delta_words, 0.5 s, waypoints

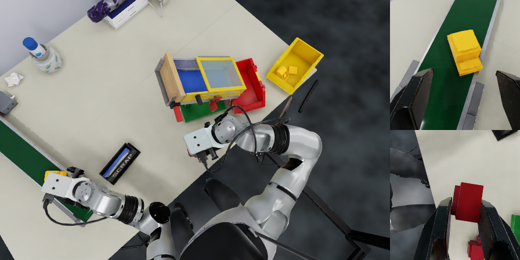R 0 664 121, -57 78 -24, -41 -2 91, 23. L -382 713 41, -79 55 26, 31 0 95, 61. Camera 823, 0 96 26, 100 0 0

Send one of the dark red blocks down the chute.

R right 28 up 99 away 70 tipaway 2 cw 14 tipleft 10 close 23 L right 0 tipaway 0 open 1
